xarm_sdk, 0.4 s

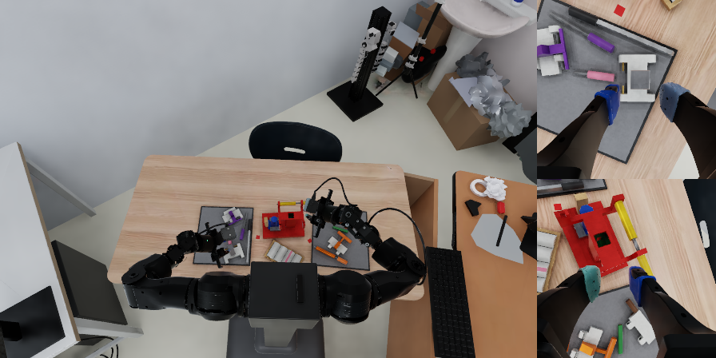R 319 -101 209, 41 55 -72, 91 -33 26, 23. L 215 197 126, 19 -47 -86, -93 -37 0, 36. Camera -111 17 1246, 47 2 -88, 2 -100 -2
right.set_servo_cartesian([319.3, -101.0, 209.2, 160.2, -39.6, 82.8])
right.set_gripper_position(208)
left.set_servo_cartesian([215.1, 197.2, 126.0, -179.8, -30.8, -68.2])
left.set_gripper_position(319)

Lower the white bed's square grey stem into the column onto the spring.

right.set_servo_cartesian([308.8, -93.7, 229.3, 171.0, -41.7, 70.2])
right.set_gripper_position(219)
left.set_servo_cartesian([213.5, 203.1, 115.7, -179.8, -30.4, -68.2])
left.set_gripper_position(321)
